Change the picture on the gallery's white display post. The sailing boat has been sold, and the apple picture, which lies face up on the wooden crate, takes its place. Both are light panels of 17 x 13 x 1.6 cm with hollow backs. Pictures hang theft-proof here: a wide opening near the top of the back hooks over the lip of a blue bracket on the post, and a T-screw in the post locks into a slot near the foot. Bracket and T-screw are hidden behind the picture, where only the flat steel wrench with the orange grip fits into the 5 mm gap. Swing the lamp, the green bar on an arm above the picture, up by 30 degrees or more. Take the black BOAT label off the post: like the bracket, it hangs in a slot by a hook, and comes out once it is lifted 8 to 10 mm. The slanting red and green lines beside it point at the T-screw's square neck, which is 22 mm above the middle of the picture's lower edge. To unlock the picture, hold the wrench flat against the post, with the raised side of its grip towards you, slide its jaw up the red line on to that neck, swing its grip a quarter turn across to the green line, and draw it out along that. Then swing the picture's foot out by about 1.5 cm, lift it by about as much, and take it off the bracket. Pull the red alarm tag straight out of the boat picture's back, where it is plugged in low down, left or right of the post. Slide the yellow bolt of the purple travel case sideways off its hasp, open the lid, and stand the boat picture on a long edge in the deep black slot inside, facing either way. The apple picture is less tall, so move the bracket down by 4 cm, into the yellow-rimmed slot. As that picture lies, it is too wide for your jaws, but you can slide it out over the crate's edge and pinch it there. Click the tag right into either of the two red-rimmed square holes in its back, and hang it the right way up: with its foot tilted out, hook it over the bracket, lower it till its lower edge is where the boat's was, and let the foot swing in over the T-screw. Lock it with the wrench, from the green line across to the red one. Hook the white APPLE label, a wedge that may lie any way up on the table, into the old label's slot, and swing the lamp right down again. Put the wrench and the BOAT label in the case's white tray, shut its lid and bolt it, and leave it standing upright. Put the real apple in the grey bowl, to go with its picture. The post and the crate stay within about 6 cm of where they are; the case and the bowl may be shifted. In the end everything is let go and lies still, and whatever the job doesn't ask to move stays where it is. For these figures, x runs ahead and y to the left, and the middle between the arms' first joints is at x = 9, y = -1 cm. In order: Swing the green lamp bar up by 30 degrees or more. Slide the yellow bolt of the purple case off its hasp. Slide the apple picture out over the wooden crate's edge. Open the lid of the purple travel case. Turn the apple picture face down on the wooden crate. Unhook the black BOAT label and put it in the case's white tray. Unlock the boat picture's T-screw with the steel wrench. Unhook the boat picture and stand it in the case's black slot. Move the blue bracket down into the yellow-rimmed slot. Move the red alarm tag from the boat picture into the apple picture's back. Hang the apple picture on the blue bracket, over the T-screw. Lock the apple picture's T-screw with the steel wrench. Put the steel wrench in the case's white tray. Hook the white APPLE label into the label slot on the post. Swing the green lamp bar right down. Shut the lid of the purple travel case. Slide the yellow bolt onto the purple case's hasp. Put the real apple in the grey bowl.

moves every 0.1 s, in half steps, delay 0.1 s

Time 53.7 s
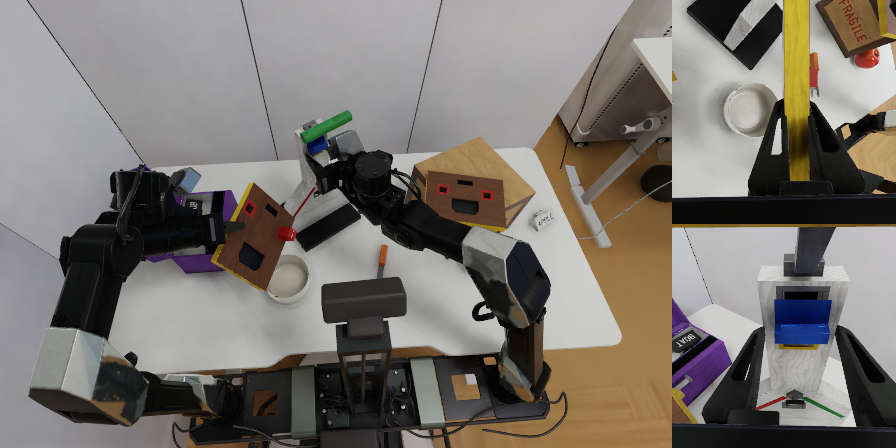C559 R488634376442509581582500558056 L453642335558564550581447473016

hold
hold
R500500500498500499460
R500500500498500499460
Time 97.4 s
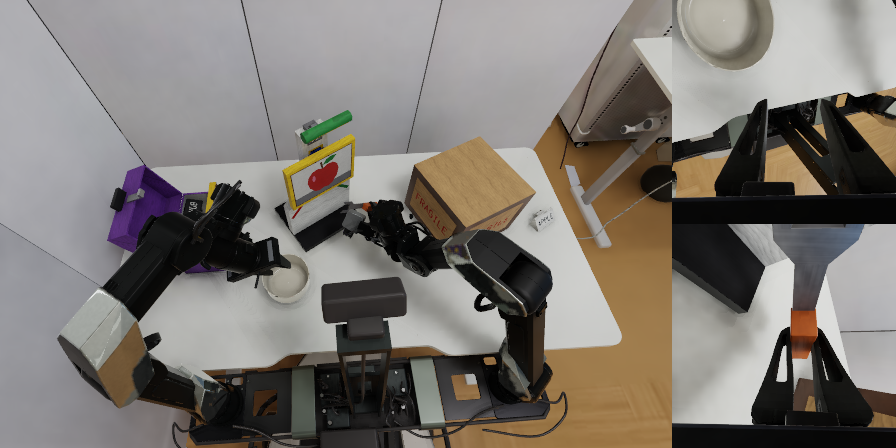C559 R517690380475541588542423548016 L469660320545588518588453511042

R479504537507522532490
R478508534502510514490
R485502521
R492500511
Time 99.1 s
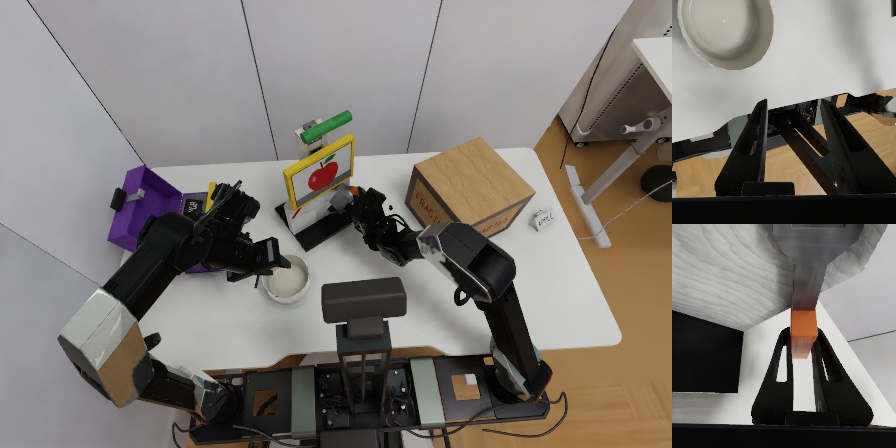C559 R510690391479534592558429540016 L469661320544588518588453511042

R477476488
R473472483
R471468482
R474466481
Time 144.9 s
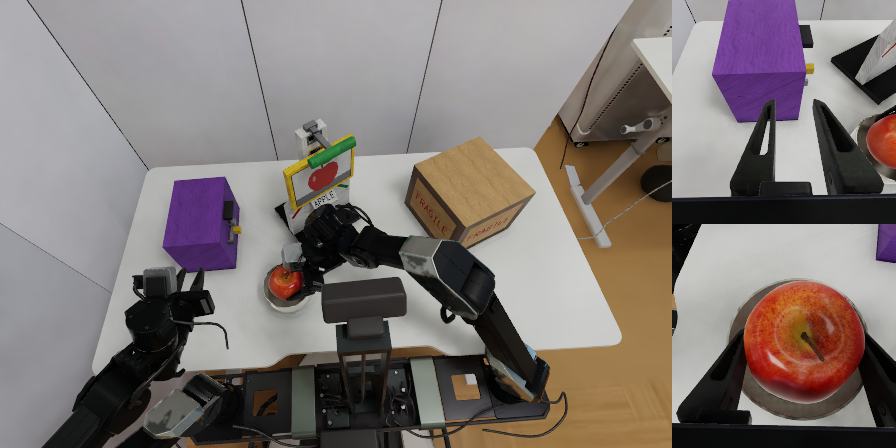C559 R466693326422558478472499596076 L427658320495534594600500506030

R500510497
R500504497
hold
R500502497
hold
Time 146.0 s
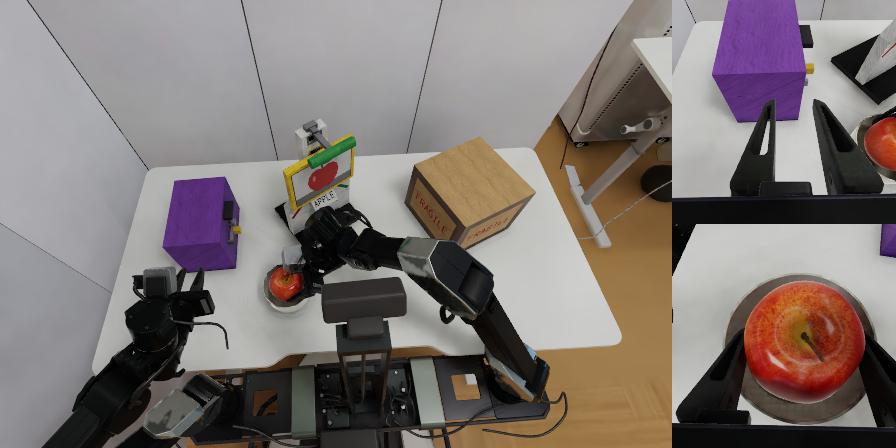C559 R465694326422558478473500596084 L427658320495534594600500506030

hold
hold
hold
R500470500
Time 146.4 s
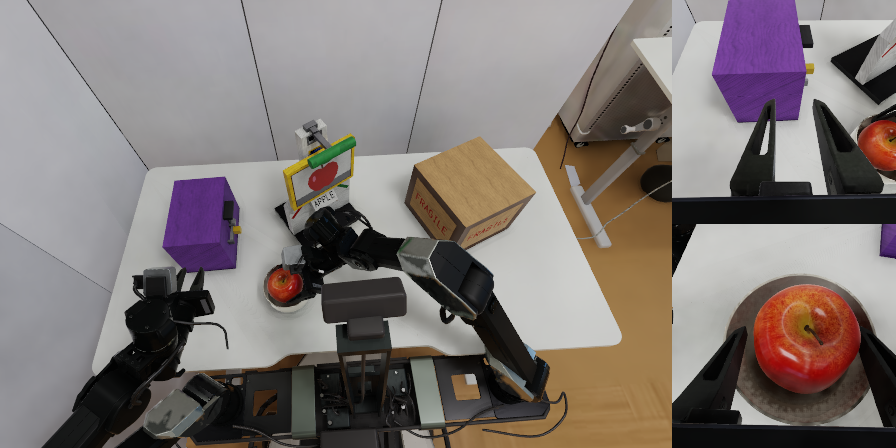C559 R466694325422558478473500596084 L427658320495534594600500506030

R500440500
R503416507
R508410513504500505500
R531420522504500505500
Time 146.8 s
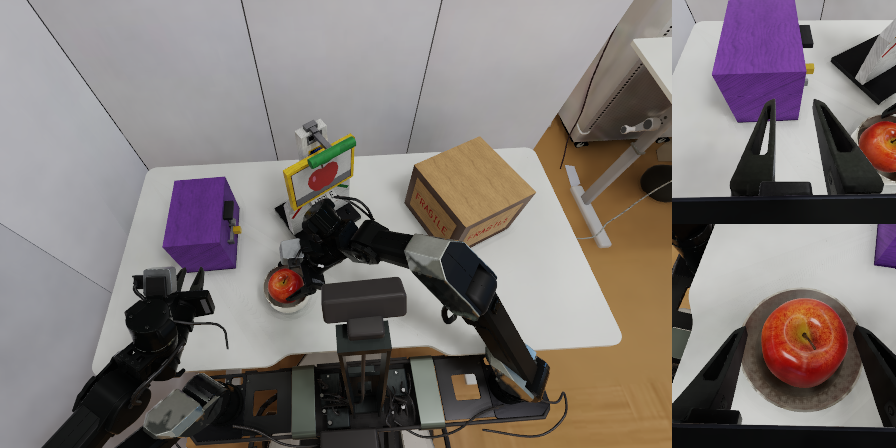C559 R467684325423560477472501596084 L427658320495534594600500506030

R551430532
R565438539
R569436542
R570438543502504504500
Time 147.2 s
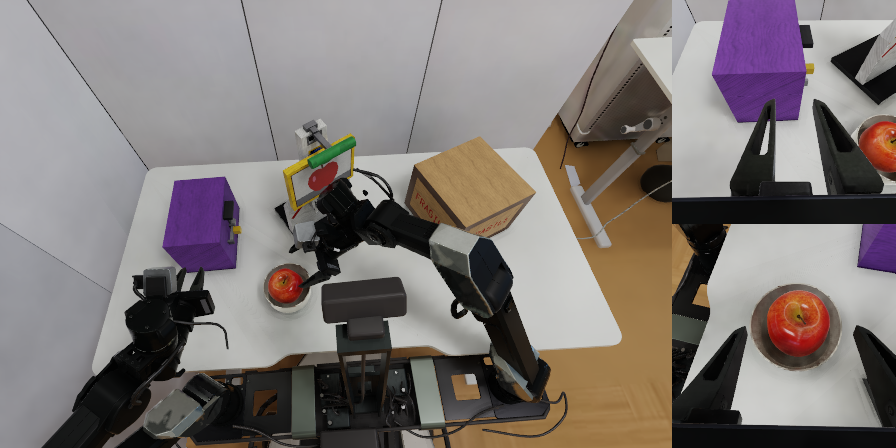C559 R478674329423560476471501596084 L427658320495534594600500506030

R570440543502504504500
R544460531
R519478518
R504492505
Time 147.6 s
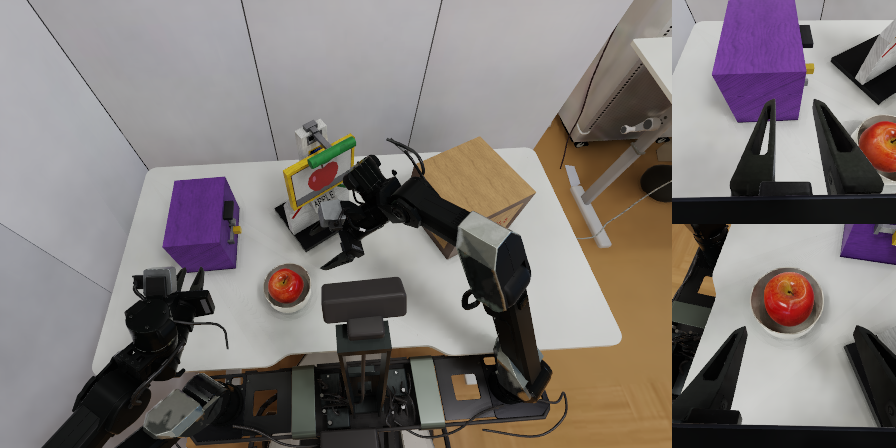C559 R486666334422559478473500596084 L427658320495534594600500506030

R500496503
R500496503
R500498503
hold
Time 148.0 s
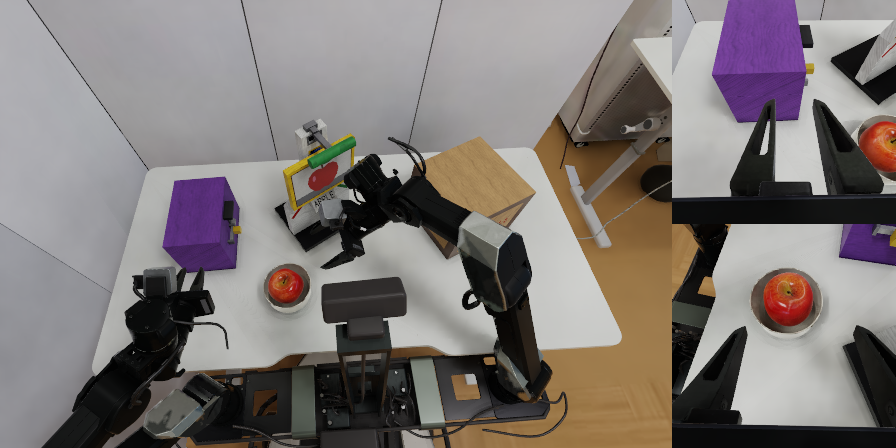C559 R486666334422559478473500596084 L427658320495534594600500506030

hold
hold
hold
hold
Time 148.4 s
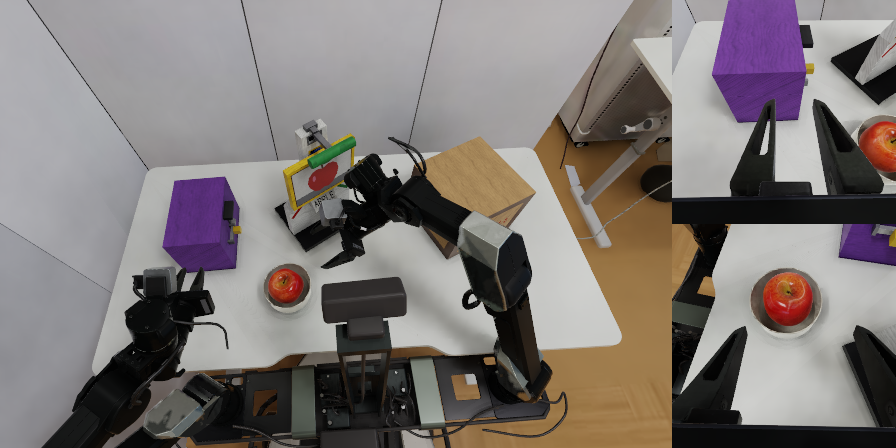C559 R486666334422559478473500596084 L427658320495534594600500506030

hold
hold
hold
hold
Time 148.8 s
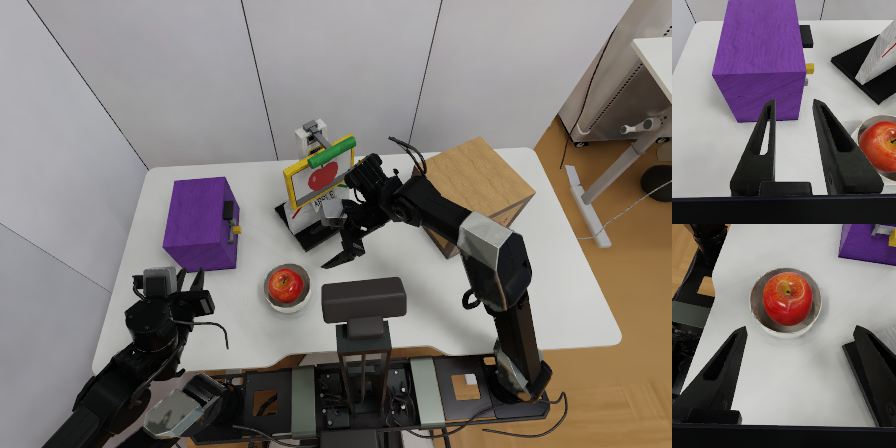C559 R487666334422559478473500596084 L427658320495534594600500506030

hold
hold
hold
hold
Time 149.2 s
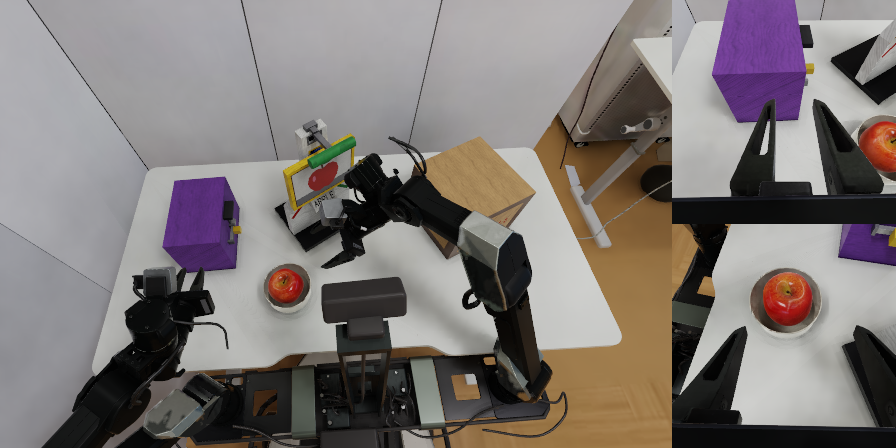C559 R487666334422559478473500596084 L427658320495534594600500506030

done
